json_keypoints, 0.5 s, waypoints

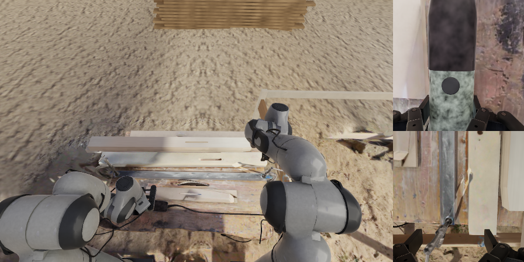R 558 -374 213, -1 0 -100, 100 2 -1, 88. L 319 264 37, 8 0 -100, -100 2 -8, 60. Camera -53 -33 1150, 63 1 -78, 3 -100 1
{"right": {"points": [558.9, -373.8, 332.8, 503.9, -375.4, 213.2, 612.0, -373.2, 212.4]}, "left": {"points": [309.6, 264.1, 156.2, 279.1, 264.7, 33.4, 359.2, 263.3, 39.8]}}

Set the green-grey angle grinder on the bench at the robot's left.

{"right": {"points": [559.3, -373.9, 332.5, 504.3, -375.5, 212.9, 612.5, -373.3, 212.1]}, "left": {"points": [310.1, 265.0, 155.8, 266.7, 265.4, 31.6, 374.2, 263.5, 40.9]}}
